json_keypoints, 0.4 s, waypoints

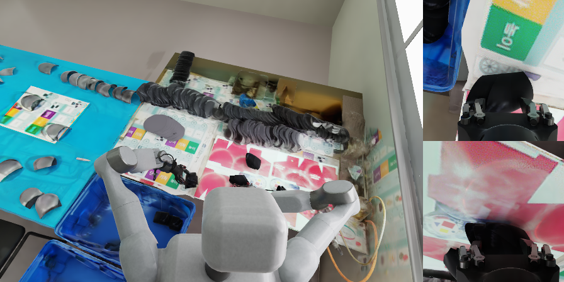R 488 -145 54, 63 8 -77, -11 99 0, 66. L 505 153 56, -1 -50 -86, 100 -2 0, 61. Camera -88 24 1332, 56 0 -83, 2 -100 1
{"right": {"points": [412.0, -154.1, 146.0, 493.1, -187.8, 53.5, 483.3, -102.1, 53.9]}, "left": {"points": [505.7, 213.2, 160.0, 544.9, 152.2, 56.3, 464.3, 153.4, 56.4]}}

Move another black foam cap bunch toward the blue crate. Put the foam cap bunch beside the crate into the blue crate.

{"right": {"points": [413.8, -154.4, 191.7, 492.9, -167.2, 99.6, 487.5, -122.6, 99.8]}, "left": {"points": [507.8, 212.2, 204.6, 526.8, 152.4, 100.3, 486.4, 153.2, 100.3]}}
